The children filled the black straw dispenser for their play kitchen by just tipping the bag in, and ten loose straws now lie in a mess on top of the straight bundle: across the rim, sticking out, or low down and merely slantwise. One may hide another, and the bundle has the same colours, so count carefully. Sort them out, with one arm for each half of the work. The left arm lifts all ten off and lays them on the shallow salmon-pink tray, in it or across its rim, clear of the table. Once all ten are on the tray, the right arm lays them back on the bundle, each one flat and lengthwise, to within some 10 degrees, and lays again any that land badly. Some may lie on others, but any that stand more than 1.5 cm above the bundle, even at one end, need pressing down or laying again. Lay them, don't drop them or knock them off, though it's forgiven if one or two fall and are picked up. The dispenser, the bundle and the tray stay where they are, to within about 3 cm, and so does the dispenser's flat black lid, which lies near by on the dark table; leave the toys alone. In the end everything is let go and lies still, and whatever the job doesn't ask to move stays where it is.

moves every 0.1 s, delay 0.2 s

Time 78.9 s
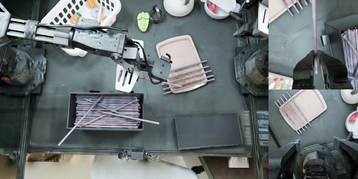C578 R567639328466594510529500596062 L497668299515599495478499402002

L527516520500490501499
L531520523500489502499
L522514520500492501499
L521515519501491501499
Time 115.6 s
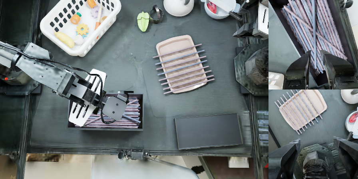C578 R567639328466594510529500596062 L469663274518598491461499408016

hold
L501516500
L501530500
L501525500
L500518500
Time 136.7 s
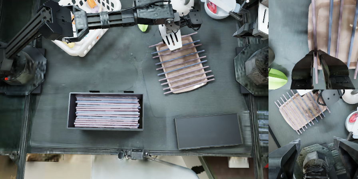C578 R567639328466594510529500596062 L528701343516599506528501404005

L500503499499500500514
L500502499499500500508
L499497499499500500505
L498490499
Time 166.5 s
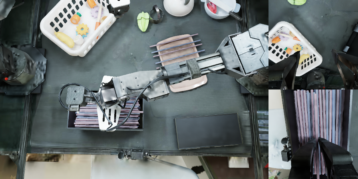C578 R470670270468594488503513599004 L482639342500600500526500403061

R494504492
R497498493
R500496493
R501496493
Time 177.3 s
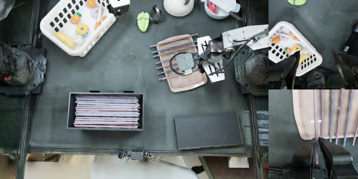C578 R553685310491600497478500597004 L482639342500600500526500403061

R471449484499504500496
R463451480499504500496
R463464480499503499496
R465474481499502499496
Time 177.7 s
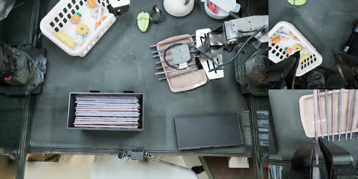C578 R544667306489599497484502599004 L482639342500600500526500403061

R467480482499502499496
R477487488
R476489487499501499496
R471489484499502499496
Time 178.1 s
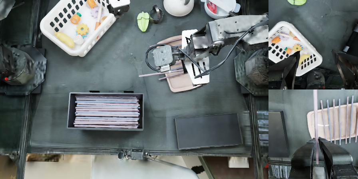C578 R532659301490599496488503599004 L482639342500600500526500403061

R466488481499502500496
R476493485
R476494485500501500496
R471494483500502500496
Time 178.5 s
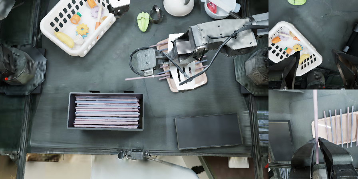C578 R522655296490599496491503600004 L482639342500600500526500403061

R465493480499502500496
R476495485
R475497485499501500496
R470498483499502500496
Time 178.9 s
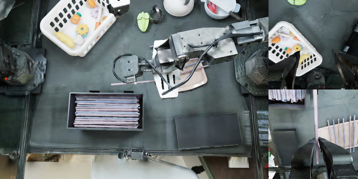C578 R512654291490599496494504600004 L482639342500600500526500403061

R465498479499502500496
R477498483
R477500483499501500496
R471502481499502500496
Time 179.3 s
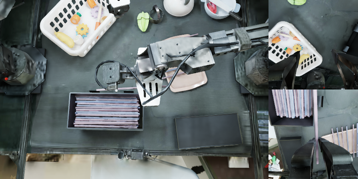C578 R502654285490599495497505600004 L482639342500600500526500403061

R466505478499503500497
R478502484
R480506484
R476511481499501501497
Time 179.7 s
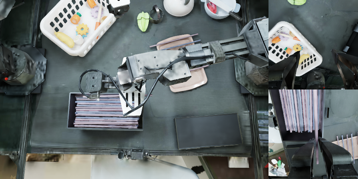C578 R492657279491599495500505600004 L482639342500600500526500403061

R473515479
R480521480
R487527482
R493517487
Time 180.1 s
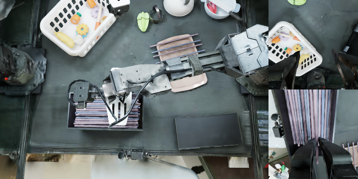C578 R484664274491599495502505600004 L482639342500600500526500403061

R499514491
R504515495
R504510495
R503497497
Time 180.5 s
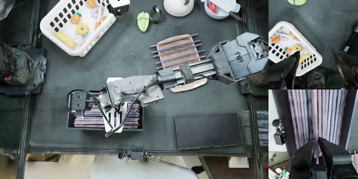C578 R482673271492599495502506600004 L482639342500600500526500403061

R503495497
R503495497
R503494497500500501514
R503494497500500501509
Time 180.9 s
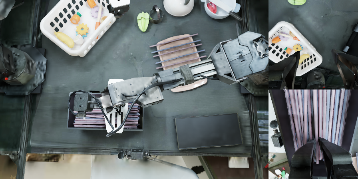C578 R482673271491599494502506600004 L482639342500600500526500403061

R504488498500500501505
R503484502
R503471502
R502457502
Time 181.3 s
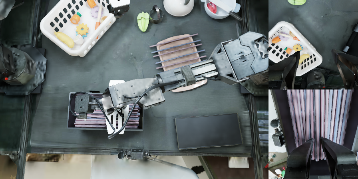C578 R483673270492600495502505600012 L482639342500600500526500403061

R500464502
R499480501
R498491501
R499494501
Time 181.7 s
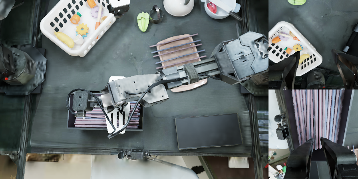C578 R484664270491599495502505600012 L482639342500600500526500403061

R498496501
R499496501
R499496501
R500498500
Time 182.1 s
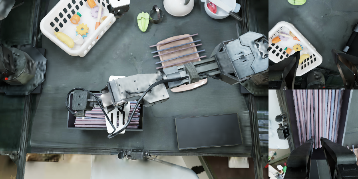C578 R484663270490599494502506600012 L482639342500600500526500403061

R500498500
hold
R500498500
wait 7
R512498508500498500500
R525496516501496501500
R521498515501497501500
R523503518501497500500
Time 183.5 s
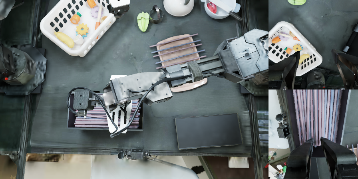C578 R487660272489599494500506600012 L482639342500600500526500403061

R529509522501497499500
R534508526501497499500
R523507519
R524510519501498499500
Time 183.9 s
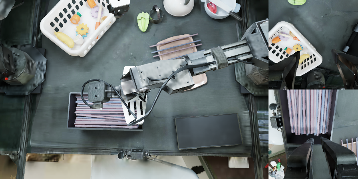C578 R497659278487599494496506600012 L482639342500600500526500403061

R529514521502497499500
R534515524502496499500
R525514519501497498500
R525516519501498498500
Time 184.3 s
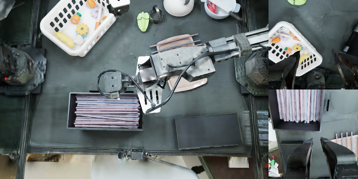C578 R506659285485599494492505600012 L482639342500600500526500403061

R530521521501498498500
R534522524501497498500
R525519518501498498500
R525522517501498497500
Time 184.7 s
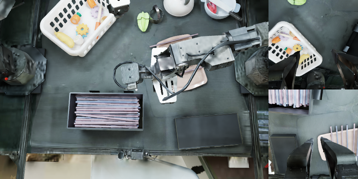C578 R515662291484599494488504599012 L482639342500600500526500403061

R528526518501497497500
R533529522501497498500
R524524517501498498500
R523527515501498497500
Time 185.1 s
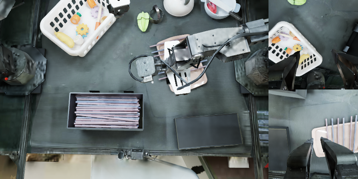C578 R524666298483598495485503599012 L482639342500600500526500403061

R527533516501497496500
R531536519501497497500
R524529515500498497500
R522532514500498497500
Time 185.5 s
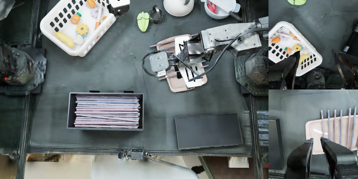C578 R532672303482598495481501598012 L482639342500600500526500403061

R524538514500498496500
R527541516501498496500
R522534512501498496500
R518532509500498497500
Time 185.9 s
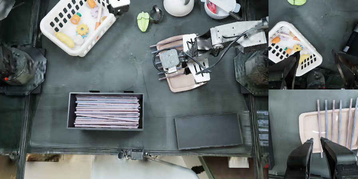C578 R539680308481598495478500598012 L482639342500600500526500403061

R516531507500499496500
R515531507500499496500
R514528506500499496500
R514526504500499495500
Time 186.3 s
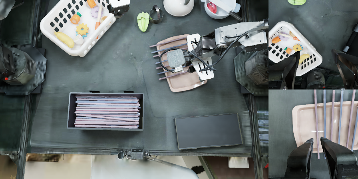C578 R542687311479598496475499597012 L482639342500600500526500403061

R513524503499500495500
R513523503499499494500
R512523503499500494500
R512523503500500494500
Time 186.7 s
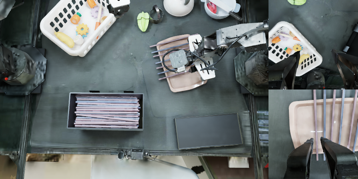C578 R544690312478597495474499597012 L482639342500600500526500403061

R513523503500500494500
R512520503500500494500
R511518502500500494500
R510517501500500494500
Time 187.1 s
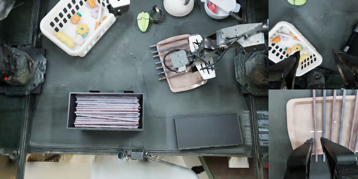C578 R545692313478597496474499596012 L482639342500600500526500403061

R509516501499500494500
R510516500499500494500
R509515500499500494500
R508511500500500495500
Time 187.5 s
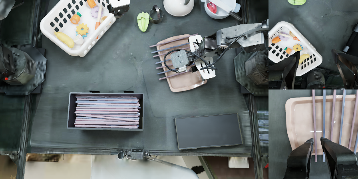C578 R545694313479598495474499596012 L482639342500600500526500403061

R505506500
R503504500
R502502500
hold
